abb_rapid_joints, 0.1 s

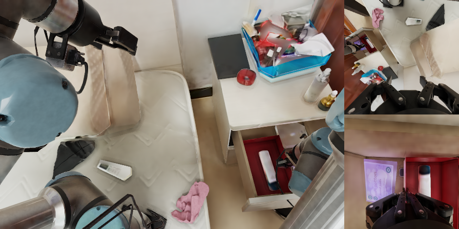R joints 77 -54 139 -178 -84 -40, 426 -188 -143, 8 9 -99, -45 89 4, 3. L joints 73 -126 111 -102 -82 -15, 374 316 414, 47 1 -88, 0 100 1, 87. Camera 66 5 752, 43 31 -85, 35 -92 -16
T_ROB_R: MoveAbsJ [76.6,-53.9,138.9,-178.3,-84.2,-39.8], vmax, fine, tool0;
T_ROB_R: g_MoveTo 3.1;
T_ROB_L: MoveAbsJ [73.2,-125.6,111.0,-102.0,-81.6,-14.8], vmax, fine, tool0;
T_ROB_L: g_MoveTo 87.3;

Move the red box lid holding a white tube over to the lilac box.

T_ROB_R: MoveAbsJ [77.0,-55.4,138.5,-175.9,-85.0,-39.5], vmax, fine, tool0;
T_ROB_R: g_MoveTo 0.5;
